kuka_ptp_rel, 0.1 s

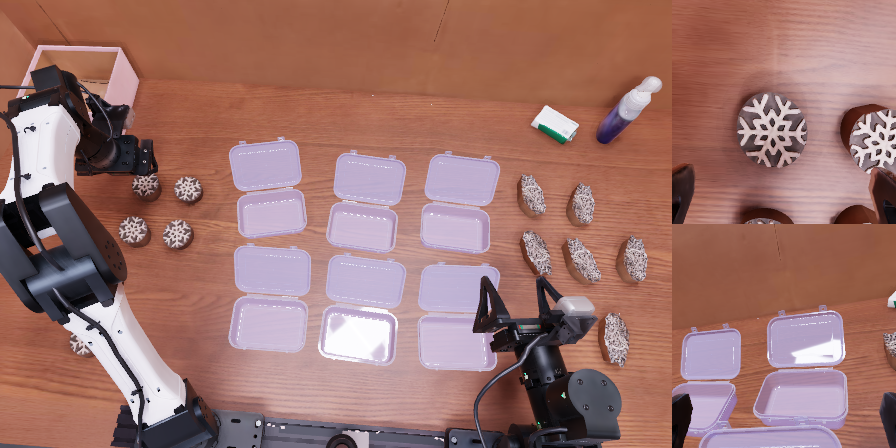R joints 2 0 2 -8 -8 12, 237 -220 191, 98 17 -11, 14 -97 -21, 91. L joints 28 130 113 -60 8 23, 446 463 101, 26 -3 -97, 7 -100 5, 85. Camera 44 42 803, 41 2 -91, 8 -100 1

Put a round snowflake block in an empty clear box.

L: PTP_REL {A1 -0.04, A2 0.83, A3 0.55, A4 0.27, A5 -0.38, A6 0.56}
L: GRIP(84.2)
